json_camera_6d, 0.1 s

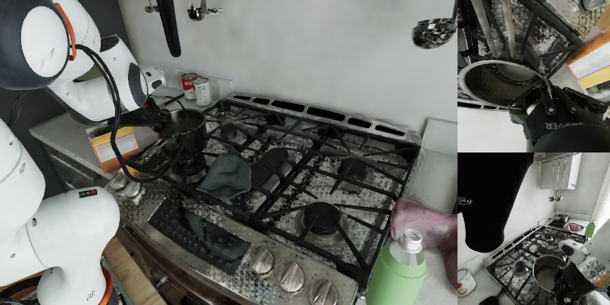R -234 -80 982, 15 49 86, -98 -2 18, 11. Camera 589, -10 -82 -56
{"arm": {"position": [-0.234, -0.080, 0.982], "rotation": [-0.110, 0.870, -0.481, -0.983, -0.023, 0.184], "gripper": 0.011}}

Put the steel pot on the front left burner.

{"arm": {"position": [-0.228, -0.080, 0.983], "rotation": [-0.108, 0.867, -0.487, -0.982, -0.016, 0.190], "gripper": 0.051}}
